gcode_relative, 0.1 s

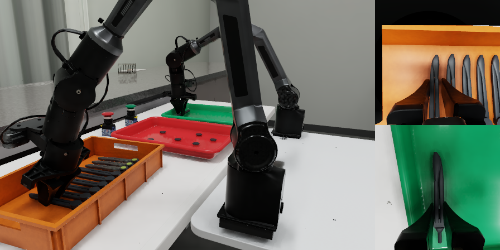R 417 -331 21, 1 -22 -98, -100 4 -2, 12. L 349 388 18, 41 4 -91, 8 -100 0, 20. Camera -89 745 293, 39 -88 -27, -91 -41 0

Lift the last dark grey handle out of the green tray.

T1 G91 G1 X0.3 Y0.0 Z1.9 A0.0 B0.0 C0.0 S4.1
T2 G91 G1 X0.0 Y0.0 Z0.0 A0.0 B0.0 C0.0 S19.9
